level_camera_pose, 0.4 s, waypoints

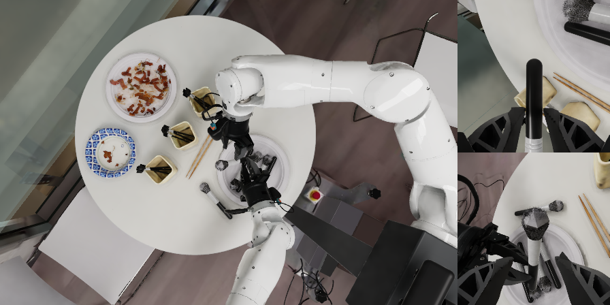R 4 874 52, -8 81 -58, -58 43 69, 41. L 50 961 27, -26 50 83, -44 70 -56, 17. Camera 1112, 0 100 6, 100 0 0
R501719263492581442442543569041 L513740257474550583456570444017

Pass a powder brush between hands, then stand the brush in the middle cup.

R500729256493581442442544569042 L513740257474550583456570444000
